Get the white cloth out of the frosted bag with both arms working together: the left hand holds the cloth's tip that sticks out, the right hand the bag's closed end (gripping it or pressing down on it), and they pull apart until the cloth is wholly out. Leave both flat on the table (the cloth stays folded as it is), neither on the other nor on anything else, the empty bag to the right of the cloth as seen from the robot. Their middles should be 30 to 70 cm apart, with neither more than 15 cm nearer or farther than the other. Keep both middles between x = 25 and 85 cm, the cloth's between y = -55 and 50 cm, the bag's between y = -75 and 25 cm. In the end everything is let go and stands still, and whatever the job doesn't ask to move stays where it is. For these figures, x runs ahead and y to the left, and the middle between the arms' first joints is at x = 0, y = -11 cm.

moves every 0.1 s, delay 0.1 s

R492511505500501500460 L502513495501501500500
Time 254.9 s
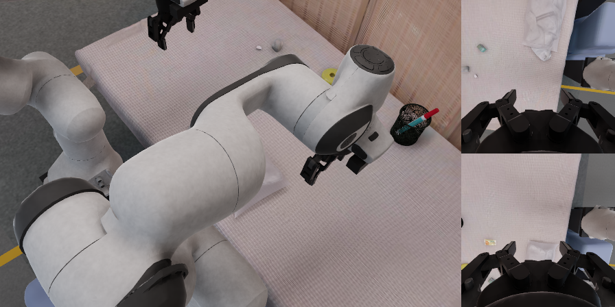C559 R552703362497600499425497433085e466614284 L468702456501600498429499430085e381615376

R484523511500502500460 L504525489501501501500
R477532515500503499460 L505535485502502502500
R471540519500504500460 L506544480502502502500
R469543519501505500460 L506547479502502502500
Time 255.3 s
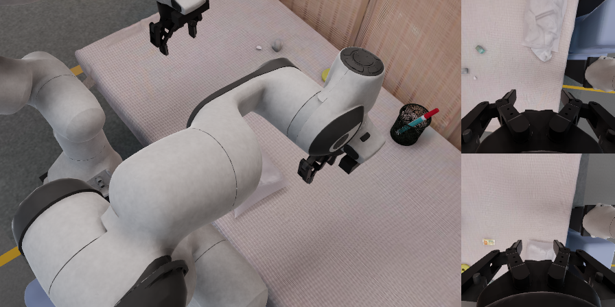C559 R549707364498600499425498434057e466614284 L469706454501600499427500432085e381615377

R471541518501505500460 L506546480
R472541518501505500460 L506546480501501502500
R472541518501505500468 L506546479501500502500
R472540518501505500478 L507545479501500502500
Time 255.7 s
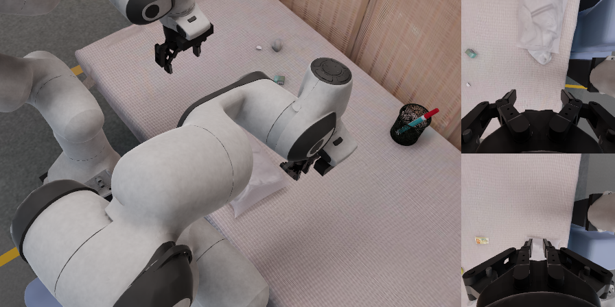C559 R541718369499600499423499437017e467614285 L470719449499600502425500434085e383614379

R472541518500505500488 L507546479501500502500
R471542519500506500500 L507547479501501502500
R472541518500505501500 L506545480501501502500
R472541518500505501500 L506545479501500503500
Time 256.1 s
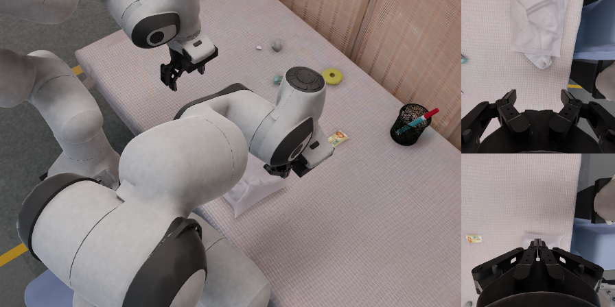C559 R533729374500600499420500439001e470612289 L473730444498600504423501436085e388611382

R474539517500505501499 L505543480501500503500
R476535515500505501499 L505539482
R479531513500504501499 L504534484500500502500
R482526511501504501499 L503529487
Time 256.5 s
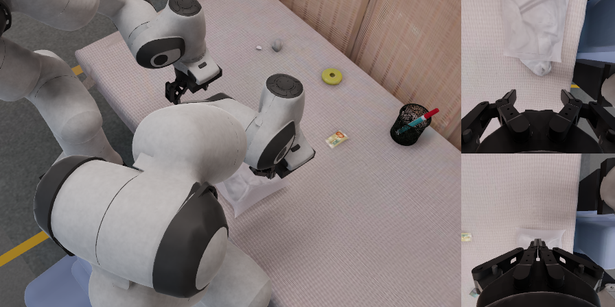C559 R526738379501600499419500442001e475609295 L475741440496600506422501437085e395609386

R484522509501504501499 L502525489
R486519507500503501499 L501521491501499501500
R488516505 L500518492
R489515505 L499516493
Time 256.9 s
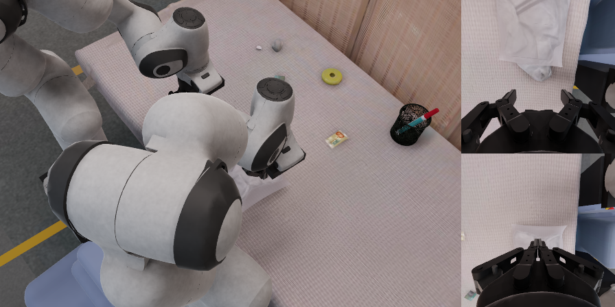C559 R523743381501600500418500443001e478608300 L476747437496600506422501437085e401608390

R490514505501503501499 L498515494501500502500
R490513505501503501499 L498514494
R489513505501503501499 L498514494
R491511503 L498512496
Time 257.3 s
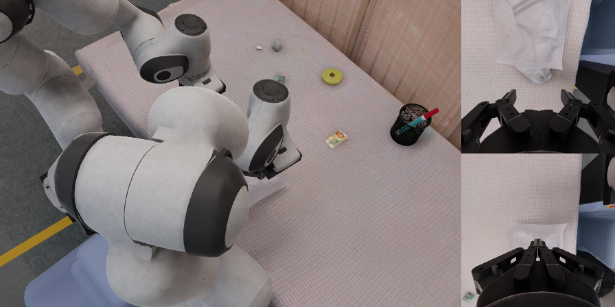C559 R521746382501600500417501444001e480608303 L476749436495600506422500438085e404607391

R492509502 L497510497
R494507501 L497508498
R494506501 L497506499
R494505501 L497506499
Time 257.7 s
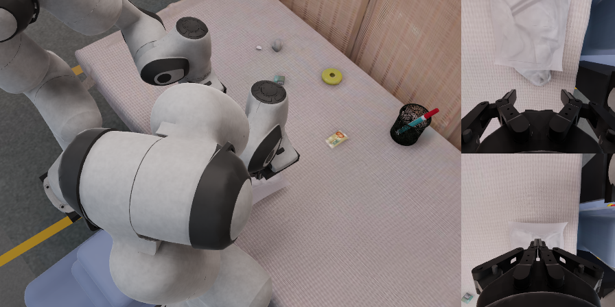C559 R521747383501600500417500445001e481608304 L477750435495600506422500438085e406607392

R495505500 L497506499
R496504499 L497506499
R496504499 L497506499
R497504499 L497506499
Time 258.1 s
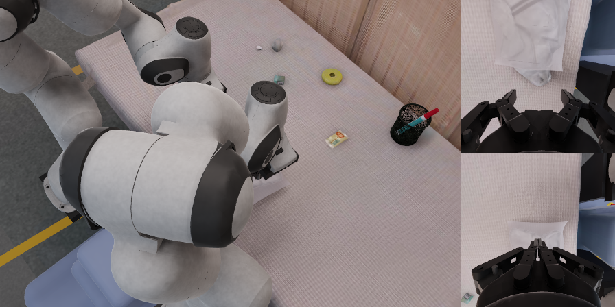C559 R520747383500600500416500445001e481608305 L477751435495600506422500438085e406607392

R497504500 L497505499
R497504500 L497504500
R497503500 L498502501
R496503499 L499500502
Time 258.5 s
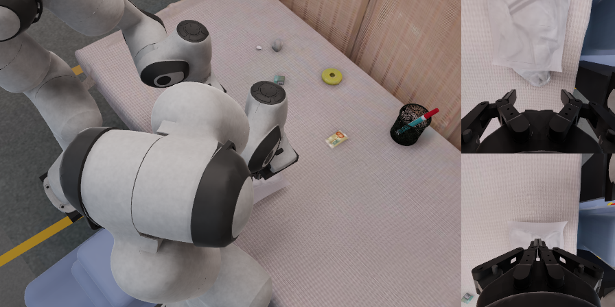C559 R520747383500600500416500445001e481608305 L476752434494600507422500437085e407607393

R497503499 L499500502
R497503499
R497503499
R497503499
R497503499
R497503500
R497503500
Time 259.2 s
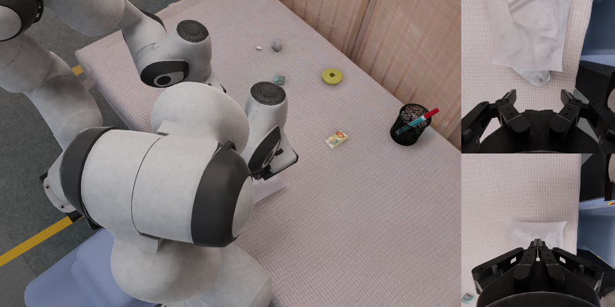C559 R520748383500600500416500446001e481608305 L476752435494600507422500437085e407607393

R498502500
hold
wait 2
R501509501 L500513500
R503517501 L499526500
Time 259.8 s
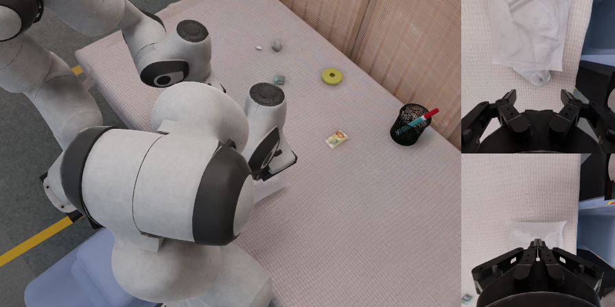C559 R519748383500600500416500446001e481607306 L476752435494600507422500437085e408607394

R503522500 L499538500
R504522499 L499543498
R504517500 L501536498
R505513500 L503531497497499501500
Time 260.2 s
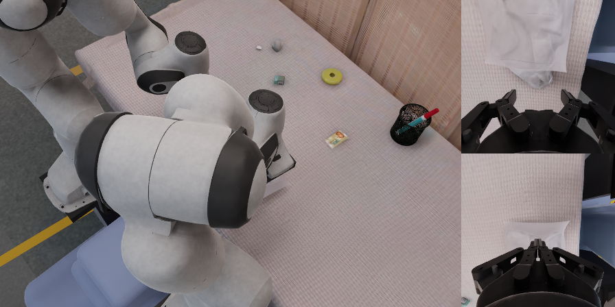C559 R519753383500600501416500446001e485607310 L475761435495599509422502438085e416607400

R506510501 L505525499
R506508501 L507520502
R506507501 L508517503
R506506501 L507515504
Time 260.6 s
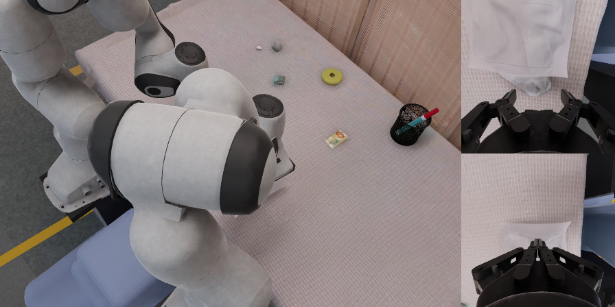C559 R519756383499600501415500447001e488607314 L474768434495600508421501438085e424609409

R506505501 L507514505
R506506501 L505513506
R506507501 L505513507
R506508501 L504509507
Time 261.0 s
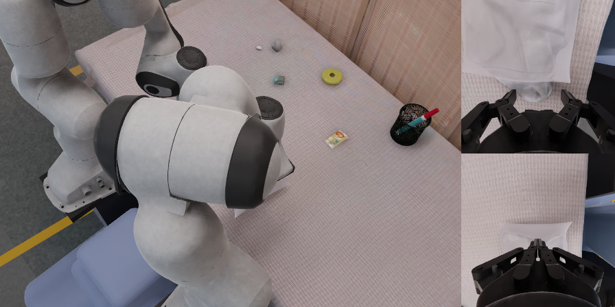C559 R519758383499600501415500447001e489607316 L475771433495600507421500438085e428611415

R506509501 L505507507
R506508501 L505504507
R506507501 L505502507
R506506501 L505501506
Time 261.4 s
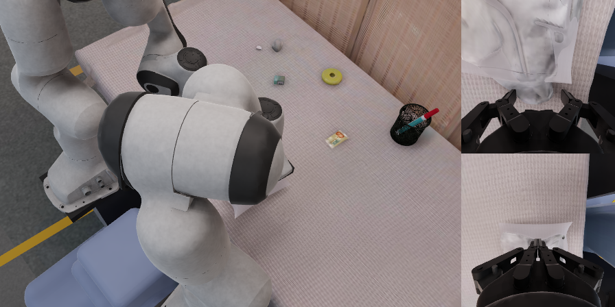C559 R519759383500600501415500447001e490608317 L475773433495600506422500438085e430612418

R506505501 L504501506
R506505501 L504501506
R506505501 L504501506
R506505501 L504501506
R506505501 L504501506
R506505501 L504501505
R506505501 L502501504
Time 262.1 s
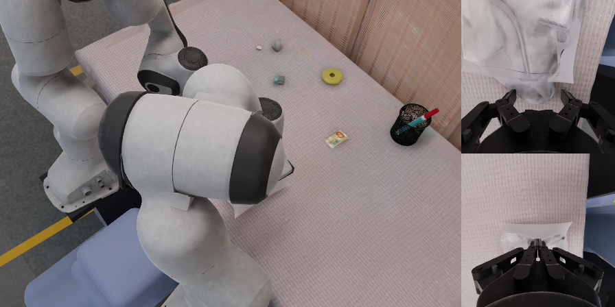C559 R519759383500600501415500447001e490608317 L475773434495600507422500437085e430612418

R506505501 L501501502
R506505501 L499501502
R506505501 L499501502
R506505501 L499500502
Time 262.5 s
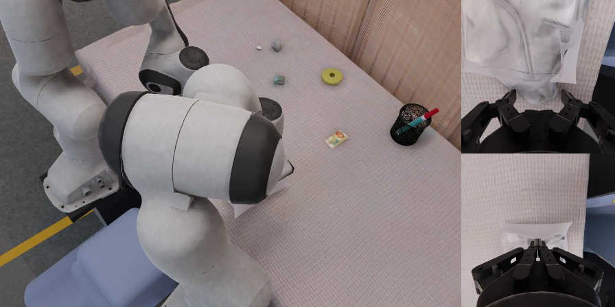C559 R519759383500600501415500447001e490608317 L476773434495600506422500437085e431612419

R506505501
R506505501
R506505501
R506505501
R506505501
R506505501
R506505501
R506505501
R506505501
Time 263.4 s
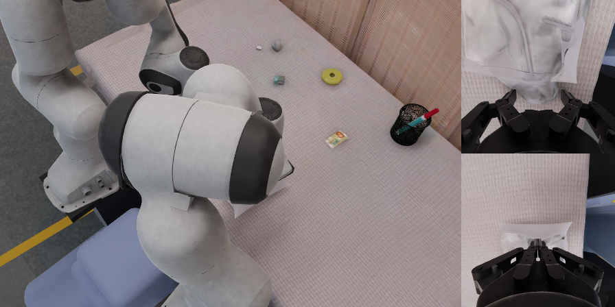C559 R519759383500600501415500447001e490608317 L476773435494600507422500437085e431612419

R506505501
R506505501
R506505501 L500500500500500500461
R506505501 L500500500500500500461
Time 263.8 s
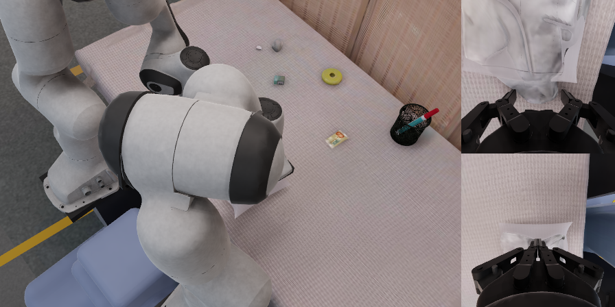C559 R519759383500600501415500447001e490608317 L476773435494600507422500437083e431612419

R506505501 L500500500500500500464
R506505501 L500500500500500500473
R506505501 L500500500500500500482
R506505501 L499500500500500500490
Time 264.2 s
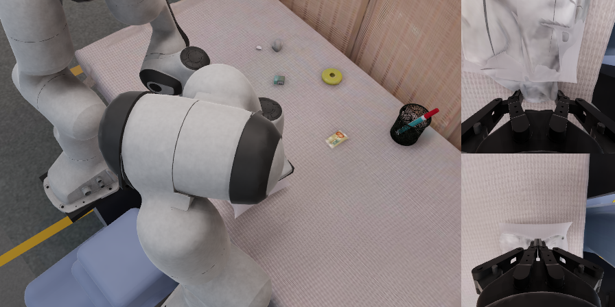C559 R519759383500600501415500447001e490608317 L476773435494600507422500438054e431612419

R506505501 L498501499500500500492
R506505501 L498501499500500500492
R506505501 L498501499500500500492
R506505501 L498501499
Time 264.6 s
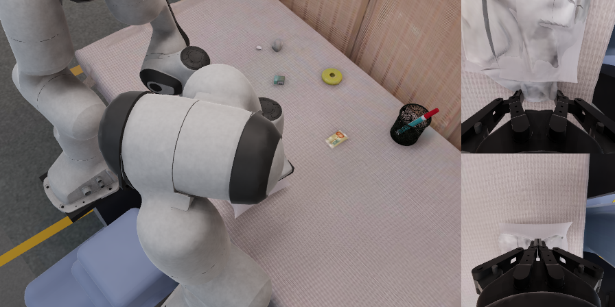C559 R519759383500600501415500447001e490608317 L476773435494600507422500438054e431612419

R506505501 L498501499
R506505501 L498501499
R506505501 L498501499
R506505501 L498501499
R506505501 L498501499
R506505501 L498501499
R506505501 L498501499
R506505501 L498501499
R506505501 L498501499
R506505501 L498501499
R506505501 L498501499
R506505501 L495499504
R506505501 L492497509
R506505501 L486497519
R506505501 L481497528
